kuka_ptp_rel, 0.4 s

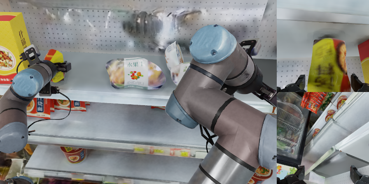R joints 58 -117 70 -93 -98 8, 343 -408 492, 56 -53 -64, 69 73 0, 88. L joints 41 -127 106 -112 -26 -40, 456 347 394, 88 36 -31, -37 93 5, 87. Camera -250 -248 877, 76 25 -59, 31 -95 0

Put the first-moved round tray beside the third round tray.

R: GRIP(87.6)
L: PTP_REL {A1 0.51, A2 0.55, A3 -8.94, A4 8.59, A5 -7.90, A6 3.77}
L: GRIP(87.6)
